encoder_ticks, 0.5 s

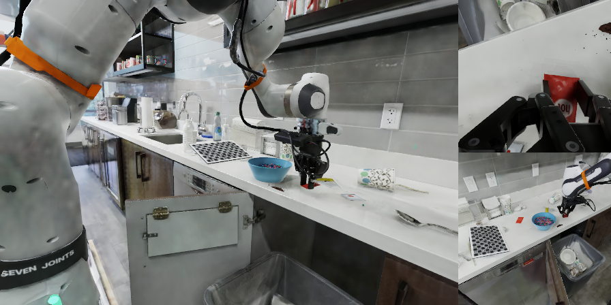R joints -16 33 14 -97 -11 131 20, 678 -57 37, 1 -2 -100, 33 94 -1, 34. Camera 14 -430 290, 63 74 -21, 77 -64 3
1864,2423,2202,942,1923,3539,2281,34

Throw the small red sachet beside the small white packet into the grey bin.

1786,2241,2233,674,1968,3652,2135,0
